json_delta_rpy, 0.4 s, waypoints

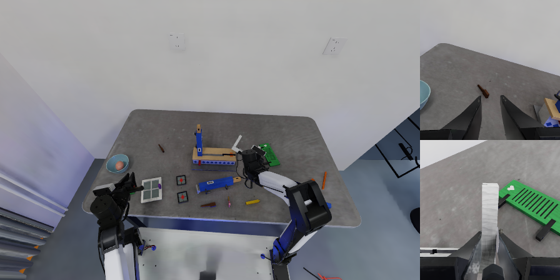R 441 -222 121, 82 -28 -50, -43 -87 -22, 14. L 221 334 238, 98 6 -18, 11 -95 28, 19. Camera -105 -5 890, 64 3 -77, 5 -100 1

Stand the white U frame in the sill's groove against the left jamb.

{"right": {"position": {"x": 5.3, "y": 99.9, "z": 15.6}, "rotation": {"roll": -19.4, "pitch": -15.8, "yaw": 19.7}, "grip": 0.00}, "left": {"position": {"x": 0.0, "y": 0.1, "z": 0.2}, "rotation": {"roll": 0.0, "pitch": 0.1, "yaw": 0.0}, "grip": 0.22}}
